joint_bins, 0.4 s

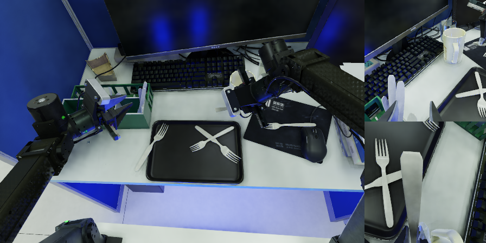R joints 21 108 90 -50 -32 -93, 376 -64 144, 7 61 -79, 85 37 37, 7. L joints 11 63 37 6 54 25, 336 223 224, 67 -70 -24, -73 -68 -9, 28. Camera -2 3 723, 49 11 -87, 7 -99 -9

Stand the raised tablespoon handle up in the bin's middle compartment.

145 134 136 144 106 159 0 103 161 128 183 155 134 82
